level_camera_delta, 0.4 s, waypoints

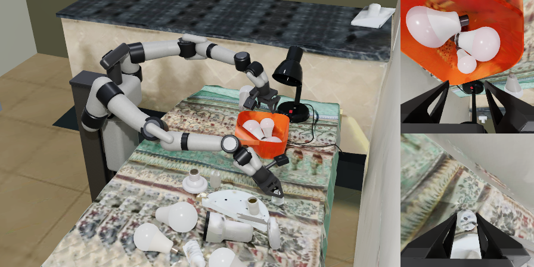R 279 1100 1234, 66 75 -5, 22 -25 -94, 38. L 275 1000 1646, 22 97 13, -72 7 69, 73. Camera 1169, 0 56 83, 100 0 0

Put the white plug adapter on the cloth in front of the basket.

R479486526498492499462 L503501490501501500500
